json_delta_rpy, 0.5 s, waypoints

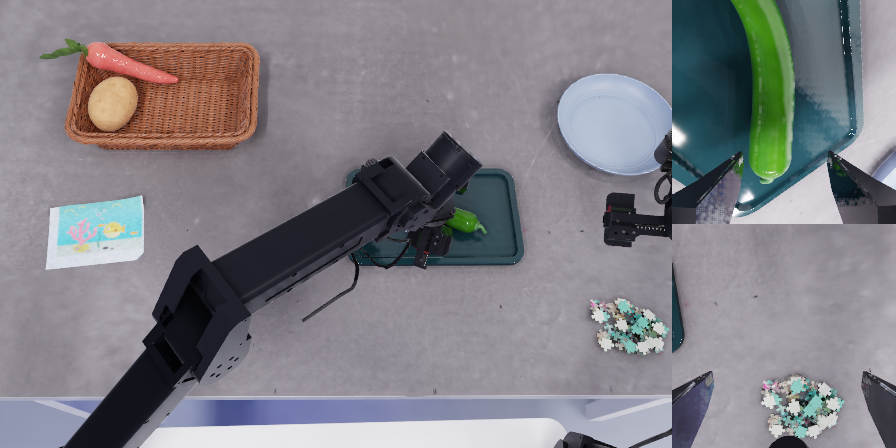R 282 -416 179, 31 -15 -94, -17 -98 10, 88. L 374 -193 57, 32 -46 -83, 83 -29 47, 51. Camera -4 -3 848, 41 -2 -91, -3 -100 1

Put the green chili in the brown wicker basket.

{"right": {"position": {"x": 0.1, "y": 0.0, "z": -0.1}}, "left": {"position": {"x": 7.1, "y": -13.9, "z": -29.6}, "rotation": {"roll": 4.4, "pitch": 2.4, "yaw": -0.4}, "grip": 0.57}}
